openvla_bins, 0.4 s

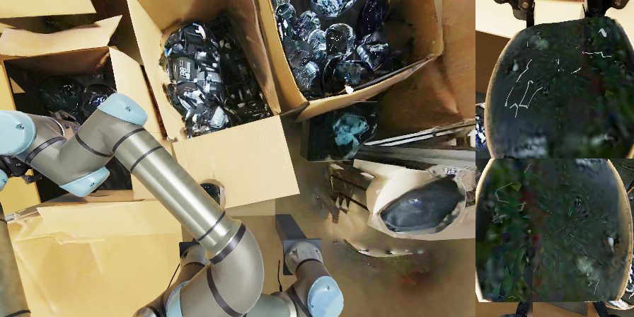R -488 -74 608, -32 -11 94, -41 -88 -24, 45. L -595 -23 613, 42 -38 82, 42 89 19, 61. Camera 1089, 1 13 -99

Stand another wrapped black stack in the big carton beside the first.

112 125 138 128 129 125 132 113 126 138 128 128 125 176
